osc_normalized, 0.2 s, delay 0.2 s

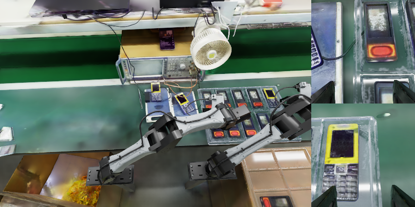R 316 -679 66, 66 2 -75, 0 -100 -3, 58. L 265 -258 76, 67 1 -74, 0 -100 -2, 62. Camera -129 16 842, 51 -1 -86, -4 -100 -2

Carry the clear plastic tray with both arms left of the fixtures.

[0.001, -0.012, -0.023, 0.003, 0.007, 0.001, 0.49, -0.003, 0.006, -0.023, -0.007, 0.006, 0.000, 0.46]
